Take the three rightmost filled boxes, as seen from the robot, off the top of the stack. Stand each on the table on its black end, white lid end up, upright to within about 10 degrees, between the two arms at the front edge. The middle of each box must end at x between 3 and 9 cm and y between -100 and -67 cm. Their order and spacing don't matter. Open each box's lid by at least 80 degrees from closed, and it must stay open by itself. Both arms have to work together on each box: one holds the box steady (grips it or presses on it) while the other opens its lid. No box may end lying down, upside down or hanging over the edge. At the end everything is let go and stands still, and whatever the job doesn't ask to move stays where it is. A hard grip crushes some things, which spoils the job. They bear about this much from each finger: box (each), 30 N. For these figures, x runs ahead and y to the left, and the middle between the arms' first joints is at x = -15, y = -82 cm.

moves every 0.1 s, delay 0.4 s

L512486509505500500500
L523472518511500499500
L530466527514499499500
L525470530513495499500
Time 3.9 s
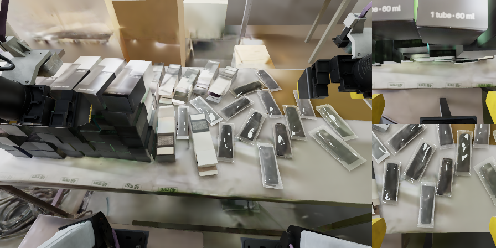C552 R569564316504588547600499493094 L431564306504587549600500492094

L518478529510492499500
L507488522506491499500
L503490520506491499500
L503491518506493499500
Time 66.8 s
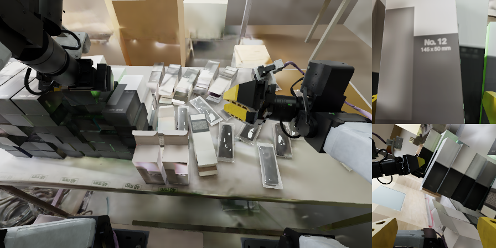C552 R516571322404508528519591538073 L430569335484582555599511512084

R503476512500505501500 L501502497502499494500
R502478511499505501500 L501502497502499495500
R502478511500505501500 L500503497502499495500
R502480509502504501500 L501502496502499496500
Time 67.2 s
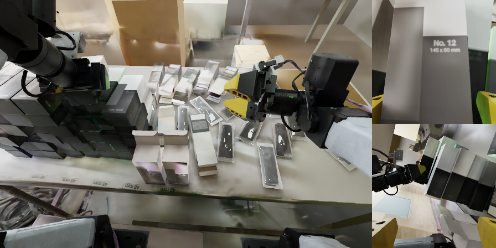C552 R516568324405508531518594529073 L430569335486582556599507515075

R503483507504503500500 L501501497502500497500
R503484506506503499500 L502501497
R503483506507502499500 L502501497
R503483505508502499500 L501502497
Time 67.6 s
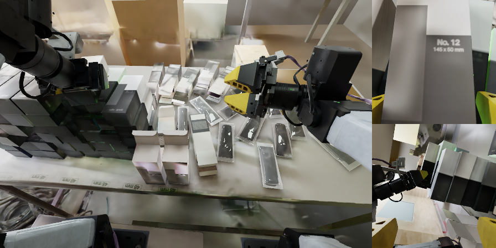C552 R516567326406509533517596522073 L429569335488582556598503517075

R503483505508502499500 L501501497
R502485504508502499500
R502489503506502499500
R501493502505501500500
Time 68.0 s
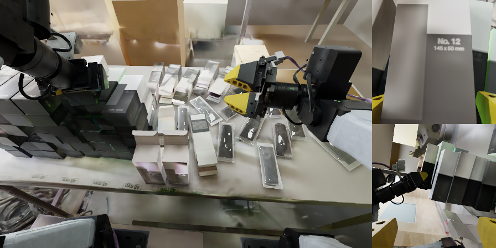C552 R516566326406509533517596521073 L429569334489581557599502517075

R501495500
R500497499
hold
R500501498
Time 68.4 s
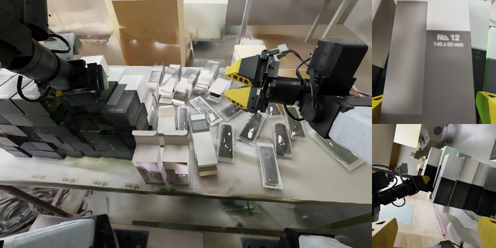C552 R516563327406508534518595525073 L430569334490581558599501517075

R500501498
R500502498
R499503499
R500504499
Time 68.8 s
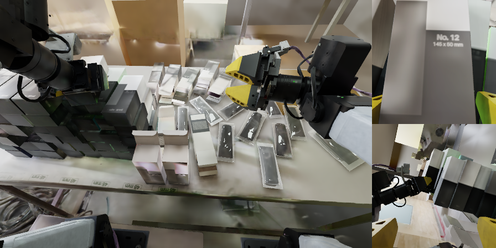C552 R516562327406507535517594528073 L430569334490581558599501517075

R500504499
R500504500
R499503499
hold
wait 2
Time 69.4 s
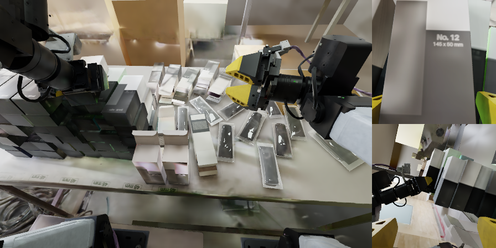C552 R516562327406507535517595528073 L430569334490581558599501517075

hold
hold
L500500500500500500495
L500500500500500500495
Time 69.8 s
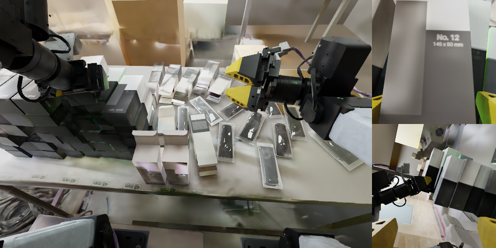C552 R516563327406507535517595527073 L430569334490581558599501517075

L500500500500500500492
L500500500500500500492
L500500500500500500492
L500500500500500500492
L500500500500500500492
L500500500500500500492
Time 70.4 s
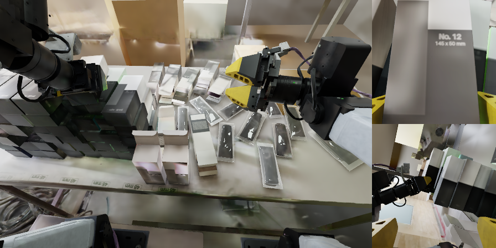C552 R516563327406507535517595527073 L430569334490581558599501517065

L500500500500500500492
L500500500500500500492
L500500500500500500495
L500500500500500500495
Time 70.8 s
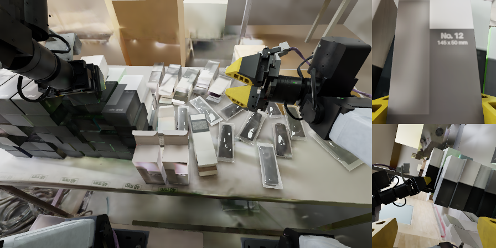C552 R516563327406507535517595527073 L430569334490581558599501517059

L504490500500500500506
L508481500
L523478499502504499500
L535479498505508499500
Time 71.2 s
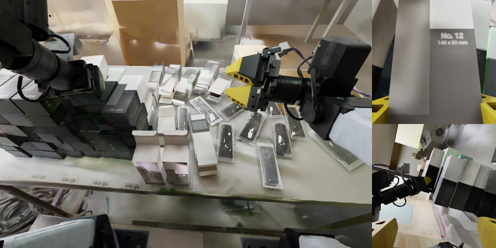C552 R516563327406507535517595527073 L430569334490581558599501517058

L533486497505508500500
L534487496507508500500
L535487496509507500500
L537489497509508500500
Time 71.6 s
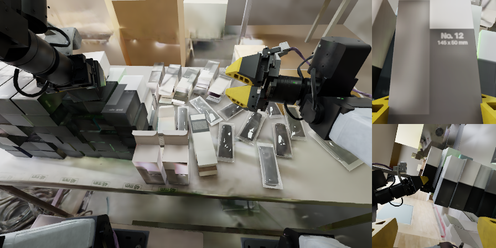C552 R516563327406507535517595527073 L435566334493581558599499512058

L541489499510509499500
L540489501512509498500
L539489502512508498500
L539489501513509498500
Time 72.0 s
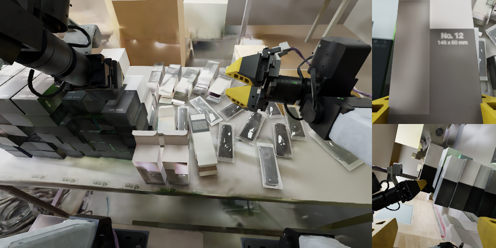C552 R516563327406507535517595527073 L448564331502579562600498499058

L540488502514510497500
L534489503513508497500
L535491501515510496500
L537493499516512496500
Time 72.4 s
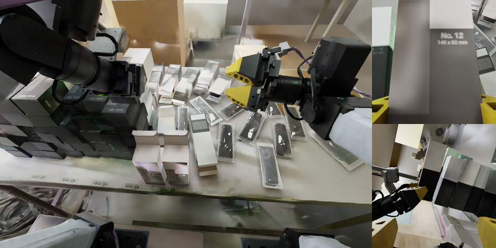C552 R516563327406507535517595527073 L462565329511575565599497486058

L529492500514509496500
L528490500515510496500
L526489502515510496500
L527492500515511496500
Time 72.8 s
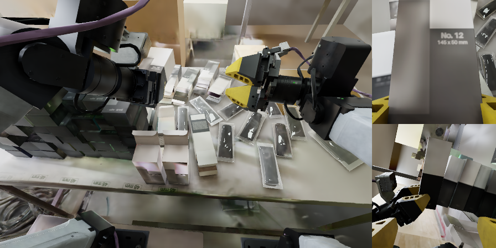C552 R516563327406507535517595527073 L473568327522570568596497472058

L521489501512508497500
L519486502512507496500
L518486502511507496500
L518488501511507496500
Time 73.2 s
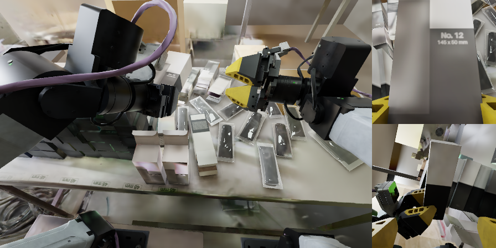C552 R516563327406507535517595527073 L481571324531564570592498461058

L517489500510506496500
L516488500509506496500
L516487500509506496500
L515486501509505496500
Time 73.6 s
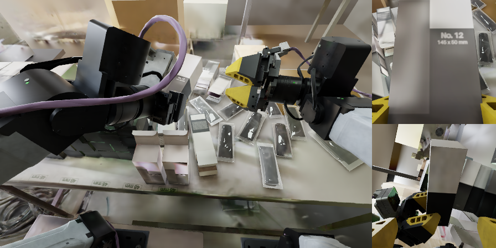C552 R516563327406507535517595527073 L484571324536561571590499456058

L515487500508506496500
L513487501507505496500
L510486501507503496500
L509485501506503496500
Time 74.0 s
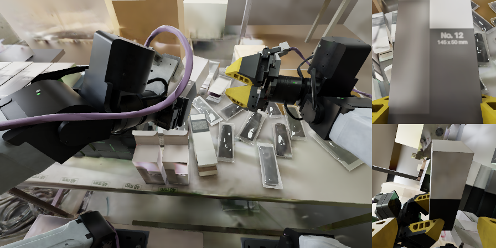C552 R516563327406507535517595527073 L488573323540558571587500451058

L507485501506502496500
L506486501506502497500
L506486501505502497500
L505488501505501497500
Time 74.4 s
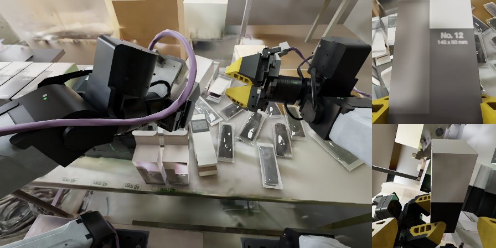C552 R516563327406507535517595527073 L489573322542556571586501449058

L504492501503501498500
L502494501
L500497501
hold
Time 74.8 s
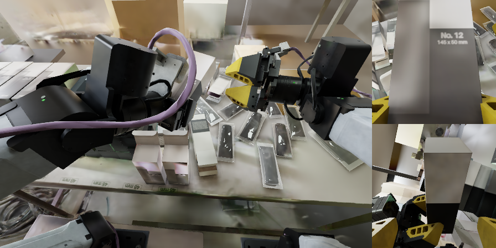C552 R516563327406507535517595527073 L490571323544553572585501448058

hold
hold
R488502506500500501500
R477503511501501503500
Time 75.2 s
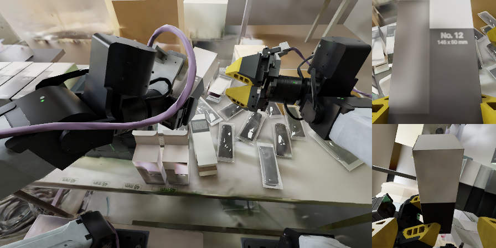C552 R516563327406507535517595527073 L491570323545552573585501447058

R477504512501501503500
R479503516501503503495
R483500518502505502495
R483498517502504501495
R488500514501504501500
R491499514501504500500
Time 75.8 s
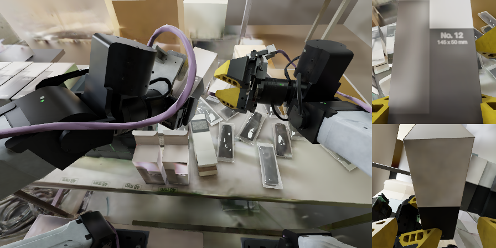C552 R509564327405505532514595527071 L491570323545552573585501447058

R492497513501504500500
R490497512
R490496513
R491494513503502500500
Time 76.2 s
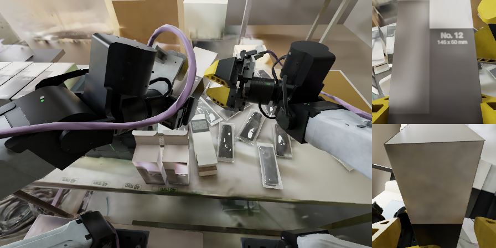C552 R505565330406505533514595527067 L491569323545551573585501447058

R491493513503502501500
R491492512504502501500
R494492511503502501495
R497491510503502500495
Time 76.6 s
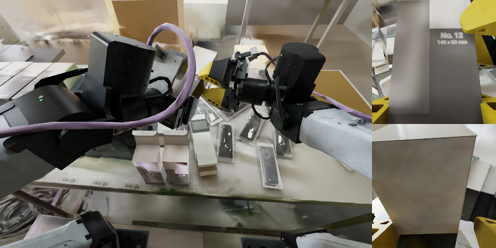C552 R502566331406506534515596525067 L491569323545551573585501447058

R499491510503502500492
R499493509502502500492
R499495508502502500492
R499496508502502500492
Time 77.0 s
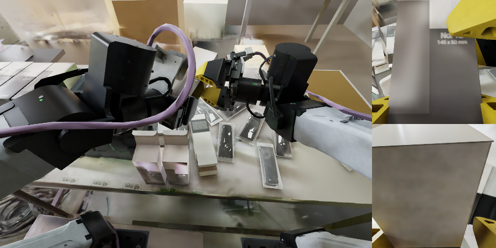C552 R500566332406505533515595526064 L491569323545552573585501447058

R499497507501502500492
R500498506501502500492
R500499504501502500492
R501499504501502500495
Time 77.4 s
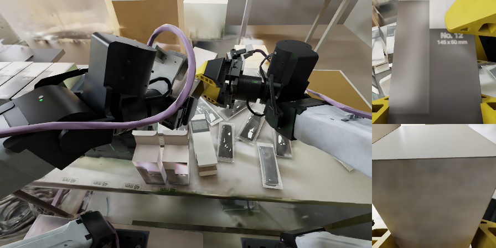C552 R500565333406504534514595527051 L491570323545552573585501447058

R501499504501502500495
R501499503501502500506
R501499503
R501499503
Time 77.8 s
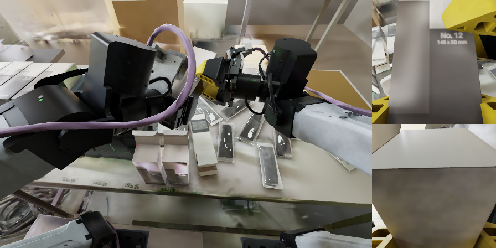C552 R499565333406504534514595528048 L490569323544552573585501448058

R501499503
R501499503
R501499503
R501500502
R501500502
R501500502
R501501502
R501500501 L501501499499500500531
L501501499499500500531
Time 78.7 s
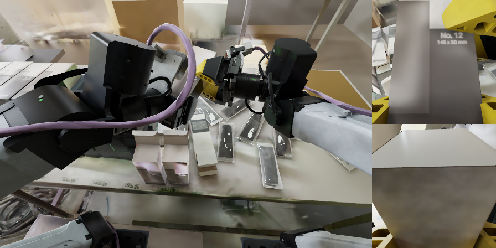C552 R499564333406504534514595528048 L490569323544551574585502448058

R499500498 L500502499499500500519
R497497491500495500500 L498504500
R497497489501494500500 L497505500
R497496490501494500500 L497505500
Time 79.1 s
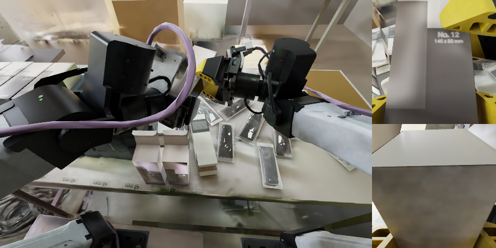C552 R500565336408505540517595527048 L491568323546551573585501447087

R497496490501494500500 L491498490
R498496492501495501500 L485491479
R500499494506496499500 L479484471500499502506
R502501496511496497500 L475479470500499502506
